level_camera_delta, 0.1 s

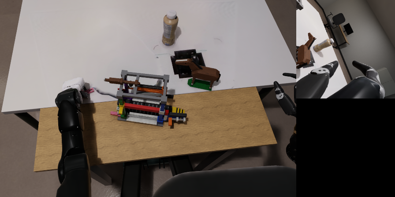R 381 556 340, -59 1 81, 36 -89 28, 26, tips -1 92 171, -1 139 178, -14 100 120, -32 100 120, -50 102 118. L -268 863 461, 24 97 11, -39 -1 92, 15, tips -1 103 162, -4 138 173, 7 102 116, 26 106 115, 44 111 111. Camera 872, 0 90 45, 100 0 0

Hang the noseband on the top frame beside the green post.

R500500500500500500503t500500500i500499500r500500500 L500502499500501501485
